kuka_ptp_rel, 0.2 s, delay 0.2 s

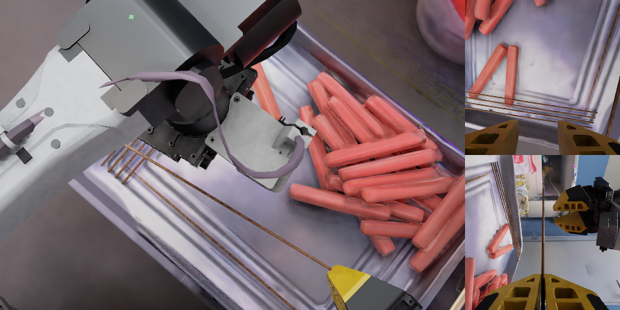R joints 0 62 10 50 -69 -91, 228 -75 381, 35 94 0, 1 0 100, 1. L joints -22 98 104 -88 1 74, 305 103 413, 13 -7 -99, -99 10 -13, 27. Camera 146 2 1001, 23 11 -97, 43 -90 0

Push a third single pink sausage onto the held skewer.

R: GRIP(0.0)
L: PTP_REL {A1 0.72, A2 4.99, A3 2.03, A4 0.65, A5 -0.25, A6 2.86}
L: GRIP(28.3)
